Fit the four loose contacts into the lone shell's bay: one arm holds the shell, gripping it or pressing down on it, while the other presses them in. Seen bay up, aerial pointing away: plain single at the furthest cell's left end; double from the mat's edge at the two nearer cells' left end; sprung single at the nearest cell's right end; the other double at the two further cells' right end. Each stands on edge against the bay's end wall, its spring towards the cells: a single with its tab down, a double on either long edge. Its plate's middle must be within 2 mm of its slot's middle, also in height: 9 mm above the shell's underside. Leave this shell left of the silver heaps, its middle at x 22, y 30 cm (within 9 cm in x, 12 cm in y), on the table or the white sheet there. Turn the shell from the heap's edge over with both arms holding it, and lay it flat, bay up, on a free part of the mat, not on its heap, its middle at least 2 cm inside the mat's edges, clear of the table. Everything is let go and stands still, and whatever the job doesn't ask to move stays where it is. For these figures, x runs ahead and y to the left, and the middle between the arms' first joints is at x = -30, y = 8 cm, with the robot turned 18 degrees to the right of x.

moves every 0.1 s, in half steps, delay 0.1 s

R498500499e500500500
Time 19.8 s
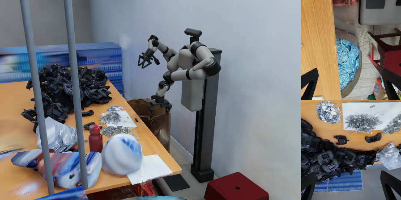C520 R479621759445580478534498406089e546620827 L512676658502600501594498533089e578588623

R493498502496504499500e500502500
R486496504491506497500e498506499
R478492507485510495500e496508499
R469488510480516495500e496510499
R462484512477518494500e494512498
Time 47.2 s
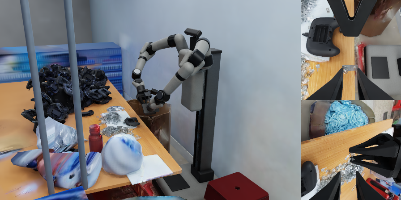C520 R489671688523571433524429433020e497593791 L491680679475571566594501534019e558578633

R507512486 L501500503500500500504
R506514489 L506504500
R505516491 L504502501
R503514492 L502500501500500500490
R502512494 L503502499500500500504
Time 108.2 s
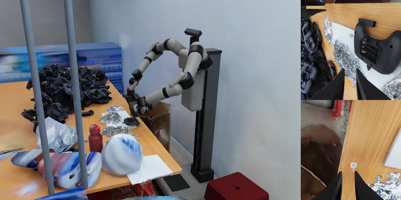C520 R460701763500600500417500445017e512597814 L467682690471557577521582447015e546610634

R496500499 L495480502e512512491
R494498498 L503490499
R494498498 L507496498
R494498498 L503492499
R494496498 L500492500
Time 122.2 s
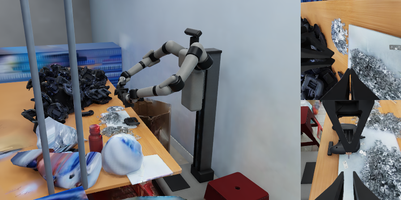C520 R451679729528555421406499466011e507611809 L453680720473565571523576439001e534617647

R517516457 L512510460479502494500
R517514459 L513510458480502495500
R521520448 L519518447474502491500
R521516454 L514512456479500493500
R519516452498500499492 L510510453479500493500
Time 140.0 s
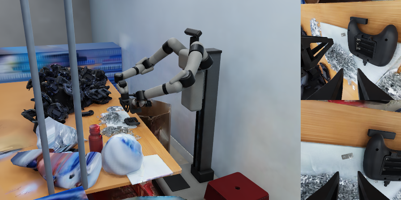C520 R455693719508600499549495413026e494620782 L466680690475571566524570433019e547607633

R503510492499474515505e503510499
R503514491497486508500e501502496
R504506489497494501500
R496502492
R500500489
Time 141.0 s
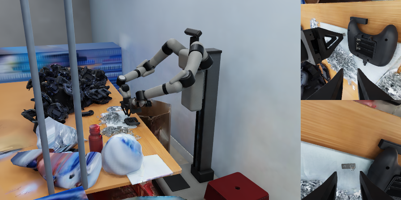C520 R457701719501600501561500421031e495624781 L466680690475571566524570433019e547607633

R491484490
R495484490
R495484490
R494484487
R496484488
R496488492
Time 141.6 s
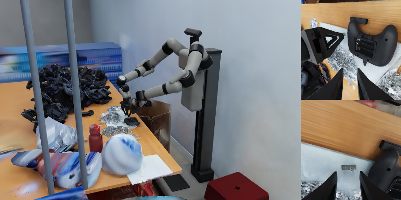C520 R456701719500600501561500421031e495623781 L466680690475571566524570433019e547607633

R498492495
R499496496
R501498496
hold
hold
hold
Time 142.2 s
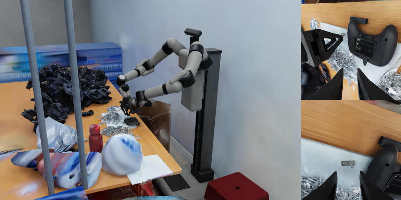C520 R456700719500600500561500421031e495623781 L466680690475571566524570433019e547607633

hold
R500504500500498500500
R501510498
R499514497500496500500
R505514498
R506516502e498490495
R503516503e495486496
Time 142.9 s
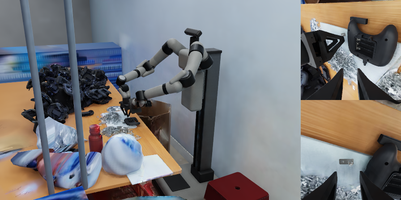C520 R456701717500600499563499422031e495624780 L466680690475571566524570433019e547607633

R496512505
R491504507
R496502505
R497502503
R497502501
hold
R497502503
R497502503
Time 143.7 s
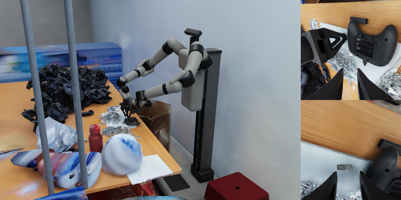C520 R456703717500600499563499423031e494623779 L466680690475571566524570433019e547607633

hold
hold
hold
R499504502
R497506503
R499508502
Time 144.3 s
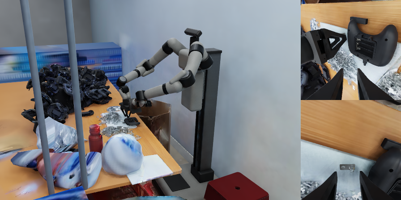C520 R455703718499600500563500422031e494623779 L466680690475571566524570433019e547607633

R506512500
R510510497e497492497
R507508498e497490497
hold
hold
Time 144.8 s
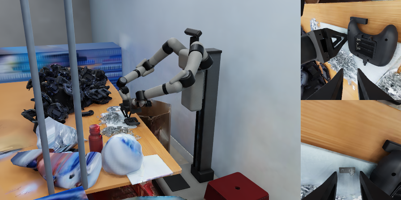C520 R455704718500600499563499422031e494622779 L466680690475571566524570433019e547607633

hold
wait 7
R500502500
hold
hold
hold
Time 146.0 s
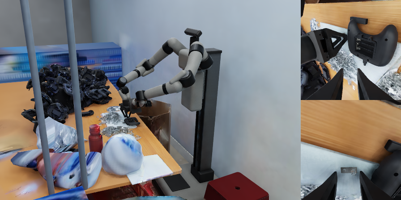C520 R455704718500600499563500422031e494622779 L466680690475571566524570433019e547607633

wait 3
R501502498500500500482
R501502498500500500482
R499502502500500500490
R501502504500500500494
R502502505500500500494
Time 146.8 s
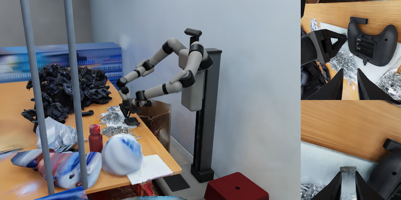C520 R455704718499600499563500422019e494622778 L466680690475571566524570433019e547607633

R501502503500500500494
R501502504500500500504
R501502503
R501502503
R501502503
R501502503
hold
R499502502502500501514
hold
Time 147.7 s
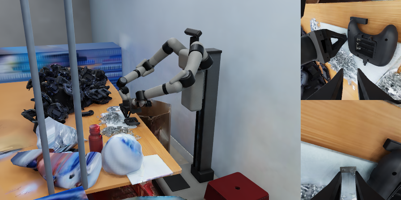C520 R455705718499600499563499423020e494622779 L466680690475571566524570433019e547607633

R500500500500500500496
R499500502502500501490
R500500500500500500493
hold
hold
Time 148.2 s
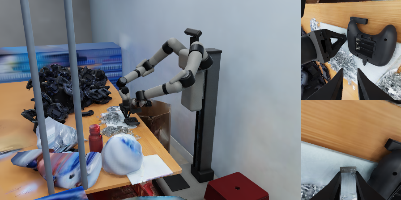C520 R455705718499600499563500422020e494622779 L466680690475571566524570433019e547607633

hold
R503500499501500498506
R502500501501500498506
R500500500500500500506
hold
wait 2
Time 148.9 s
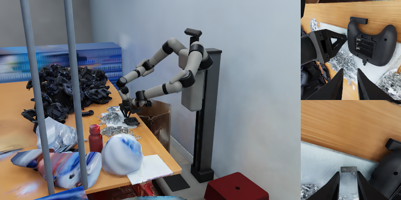C520 R455705718499600499563500422024e494622779 L466680690475571566524570433019e547607633

R504498499
R504498501
R506498502
R503500503
R501502503
Re496484499
Re494484498
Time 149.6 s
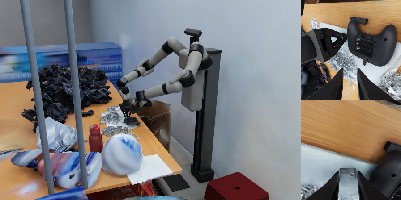C520 R455705718499600499563500423025e494622779 L466680690475571566524570433019e547607633

hold
hold
hold
R500500500500500500488
R500500500500500500488
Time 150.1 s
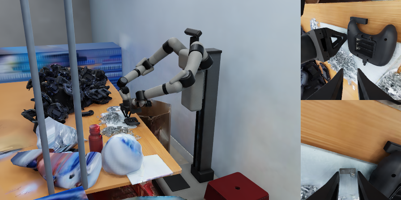C520 R455705718499600499563500423023e494620779 L466680690475571566524570433019e547607633

R499500502500500500492
R499500502500500500494
R500500500500500500494
R500500500500500500494
R500500500500500500504
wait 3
R500472500 L497496509
R499444502 L491494518
R487440506499512497500 L491492526
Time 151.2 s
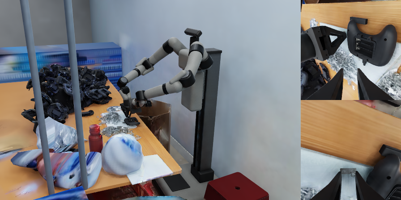C520 R458703719502600500563498423019e493619780 L466680690475571566524570433019e546607633

R475446504498524495500 L487488531
R480468510497534490500 L487486531
R485480514498536487500 L487488529
R484482515496536486500 L489490530
R481478512496536488500 L489490532
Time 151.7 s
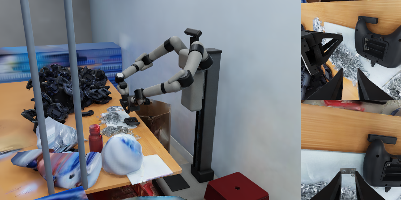C520 R457695720513599494542489410019e492611782 L464678695475571566524570433019e545607634

R483478511496536486500 L490490533
R485482514498536487500 L491490531
R485480514496534486500 L491490531
R485480512496534486500 L489490530
R485480514498536487500 L489490532
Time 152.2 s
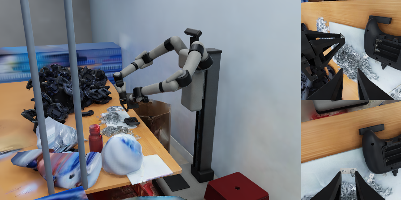C520 R456692722525595484509481402019e493608785 L461676700475571566524570433019e542607636

R487480512496536486500 L489490530
R485480514496536486500 L490490528
R486480516497536484500 L490490528
R488482515497534484500 L490492528
R487482512497534484500 L489492530
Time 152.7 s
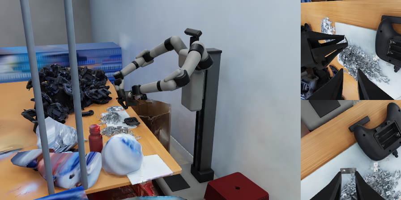C520 R454689725532590471475478406019e494606789 L459674706475571566524570433019e540607638

R490482511497536484500 L489492530
R492482512497536484500 L490490528
R492482512497534484500 L489492526
R490480509495534485500 L489492526
R493482508495534485500 L489492526
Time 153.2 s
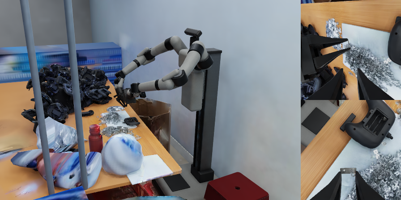C520 R452687728534584457443483420019e497604795 L457672713475571566524571433019e537608641

R493482508495534483500 L487492525
R492482510495534483500 L487492525
R493484508495536483500 L486490527
R495484509495536483500 L486490527
R493484508493534483500 L486492527
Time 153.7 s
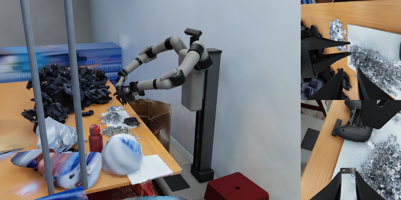C520 R451684730531577443418491443019e500600800 L455671718476571566524570433019e535608643

R492482510495534485500 L485502529
R493486508496532486500 L485510529
R496486505497520490500 L489510524
R494486500497508497500 L491514518
R497490497 L491516514
